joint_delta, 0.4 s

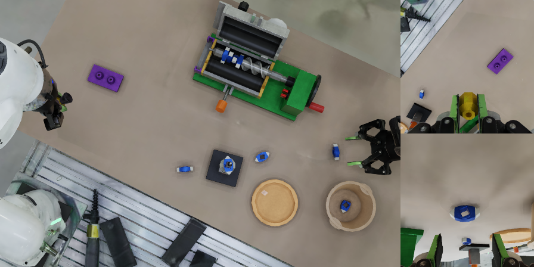R joints 3 22 -7 -105 35 98 43, 539 -304 62, -33 55 -77, -86 -50 1, 59. L joints 0 -44 -6 -129 -5 85 -139, 303 356 344, 0 0 -100, 72 70 0, 23. Camera 275 16 1325, 10 5 -99, 44 -90 0

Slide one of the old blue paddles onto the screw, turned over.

R490528501516517487483499 L500500500500500500500477
